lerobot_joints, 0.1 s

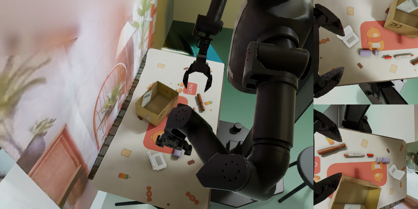R joints -66 -63 120 -126 -32 26 8, 199 -112 130, 0 51 -86, 100 0 0, 92. L joints -4 75 -47 -133 -10 45 -50, 234 271 152, -2 -17 -98, -100 9 0, 92. Camera 184 748 1093, 16 -59 -79, -97 -25 0
{"right_j1.pos": -66.2, "right_j2.pos": -63.2, "right_j3.pos": 120.1, "right_j4.pos": -125.9, "right_j5.pos": -32.1, "right_j6.pos": 25.9, "right_j7.pos": 8.2, "right_grip.pos": 100, "left_j1.pos": -4.1, "left_j2.pos": 74.8, "left_j3.pos": -46.8, "left_j4.pos": -133.2, "left_j5.pos": -9.8, "left_j6.pos": 45.0, "left_j7.pos": -50.5, "left_grip.pos": 100}

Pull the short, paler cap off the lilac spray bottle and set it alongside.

{"right_j1.pos": -67.9, "right_j2.pos": -65.0, "right_j3.pos": 120.7, "right_j4.pos": -127.8, "right_j5.pos": -31.4, "right_j6.pos": 28.2, "right_j7.pos": 9.7, "right_grip.pos": 100, "left_j1.pos": -4.1, "left_j2.pos": 74.8, "left_j3.pos": -46.8, "left_j4.pos": -133.2, "left_j5.pos": -9.8, "left_j6.pos": 45.1, "left_j7.pos": -50.4, "left_grip.pos": 100}
